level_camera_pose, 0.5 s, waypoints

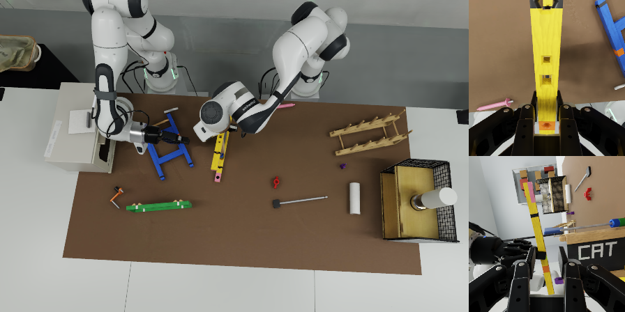R -200 1216 406, 99 3 -17, -1 99 13, 34. L -53 1197 451, 4 98 21, -99 1 17, 25. Camera 1449, 0 96 27, 100 0 0
R450804352599503483499599513034 L487799363504598521401501517025

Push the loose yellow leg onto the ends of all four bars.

R450812349598501483500600503034 L486799363504598521401500517000
